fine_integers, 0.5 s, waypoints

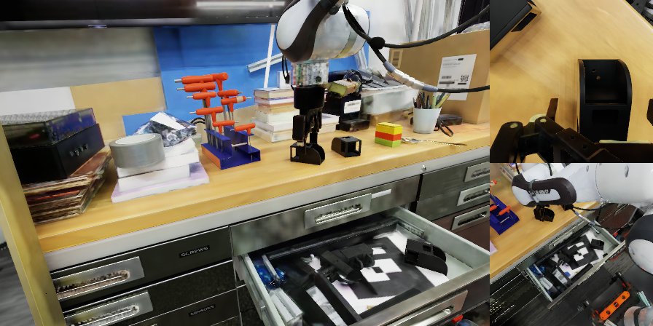R 644 67 373, 0 0 -100, -65 76 0, 88. Camera 98 383 576, 91 -23 -34, -27 -96 -8
64449,6688,37321,10823,-29453,-6,8778

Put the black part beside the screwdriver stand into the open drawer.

64942,6795,36783,10851,-29445,-58,8820
